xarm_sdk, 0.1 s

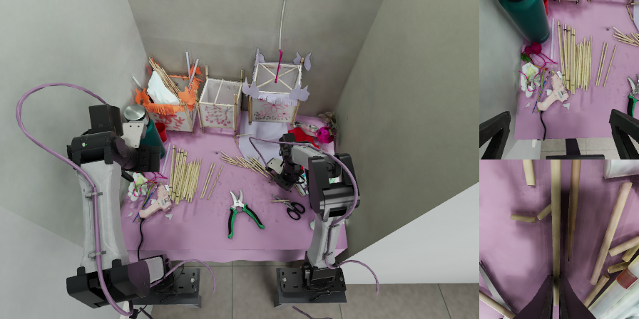R 340 -184 14, 0 0 -100, 71 -70 0, 5. L 272 274 307, 45 0 -89, -2 -100 -1, 90. Camera -117 10 932, 53 -2 -85, -1 -100 1
right.set_servo_cartesian([339.7, -184.4, 14.2, 179.8, 0.1, 45.4])
right.set_gripper_position(43)
left.set_servo_cartesian([272.4, 273.8, 307.0, -179.4, -27.0, -1.2])
left.set_gripper_position(850)

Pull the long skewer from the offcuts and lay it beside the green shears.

right.set_servo_cartesian([339.8, -184.4, 14.3, 179.8, 0.1, 45.4])
right.set_gripper_position(30)
